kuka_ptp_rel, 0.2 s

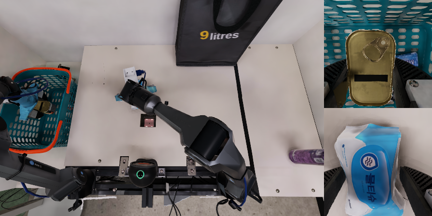R joints 50 126 -100 -17 53 47, 356 82 174, 36 9 -93, 25 -97 0, 85. L joints 35 118 -77 10 47 -56, 312 550 125, 1 18 -98, 100 -7 0, 53. Camera 92 -33 827, 29 1 -96, 0 -100 -1

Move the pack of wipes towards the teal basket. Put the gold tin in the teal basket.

R: GRIP(74.1)
L: PTP_REL {A1 -0.01, A2 0.70, A3 0.44, A4 0.18, A5 -1.09, A6 -0.29}
L: GRIP(41.7)
